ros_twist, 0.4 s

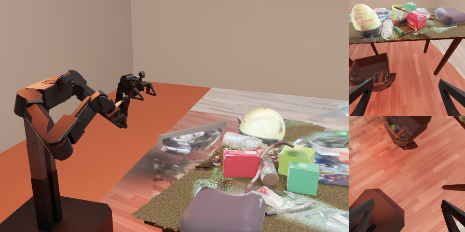R 557 -85 171, 45 35 -82, 62 -79 0, 99. L 594 192 228, 84 -34 -42, -38 -92 0, 99. Base. Camera 1298 -1719 853, -26 90 -34, 96 28 0

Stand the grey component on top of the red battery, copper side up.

right_twist: {linear: {x: 0.000, y: 0.000, z: 0.000}, angular: {x: 0.00, y: 0.00, z: 0.00}}
right_gripper: {position: 0.099}
left_twist: {linear: {x: 0.000, y: 0.000, z: 0.000}, angular: {x: 0.00, y: 0.00, z: 0.00}}
left_gripper: {position: 0.099}
cmd_vel: {linear: {x: 0.046, y: -0.021}, angular: {z: 0.021}}
